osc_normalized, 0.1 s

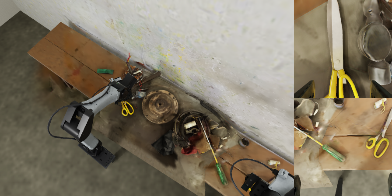R 277 -355 318, 46 1 -89, 1 -100 -1, 98. L 325 377 85, 19 30 -93, 88 -48 2, 61. Camera 55 1 1056, 33 24 -92, 58 -81 0

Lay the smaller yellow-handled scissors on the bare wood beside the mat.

[0.000, 0.000, 0.000, 0.000, 0.000, 0.000, -1.00, 0.002, 0.001, -0.019, -0.006, 0.000, 0.012, -0.23]
